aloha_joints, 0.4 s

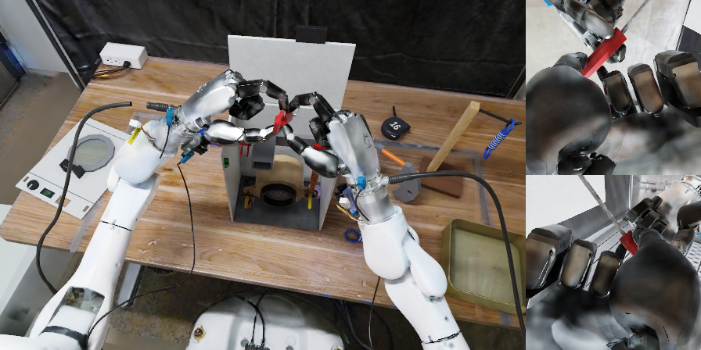R joints -65 -29 -13 -124 -33 23 -22, 448 6 431, 30 95 7, -64 25 -72, 16, tips 6 -144 240, 6 -168 239, 13 -140 144, 30 -147 140, 45 -146 123. L joints 48 18 6 -100 -3 -53 -34, 418 13 458, -16 -98 -10, 70 -19 69, 16, tips -36 146 236, -38 172 236, -17 145 148, 0 152 138, 18 158 127. Camera 38 -11 887, 54 7 -84, 14 -99 0
[0.831, 0.315, 0.104, -1.743, -0.058, -0.926, -0.586, 0.17, -0.036, 0.146, 0.236, -0.038, 0.172, 0.236, -0.017, 0.145, 0.148, 0.000, 0.152, 0.138, 0.018, 0.158, 0.127, -1.129, -0.499, -0.231, -2.160, -0.575, 0.410, -0.382, 0.17, 0.006, -0.144, 0.240, 0.006, -0.168, 0.239, 0.013, -0.140, 0.144, 0.030, -0.147, 0.140, 0.045, -0.146, 0.123]

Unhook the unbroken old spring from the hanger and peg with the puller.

[0.831, 0.315, 0.104, -1.746, -0.058, -0.925, -0.586, 0.42, -0.042, 0.135, 0.240, -0.041, 0.181, 0.239, -0.017, 0.145, 0.148, 0.000, 0.152, 0.138, 0.018, 0.158, 0.127, -1.129, -0.499, -0.232, -2.158, -0.577, 0.410, -0.382, 0.00, 0.006, -0.144, 0.240, 0.006, -0.168, 0.239, 0.013, -0.140, 0.144, 0.030, -0.147, 0.140, 0.045, -0.146, 0.123]
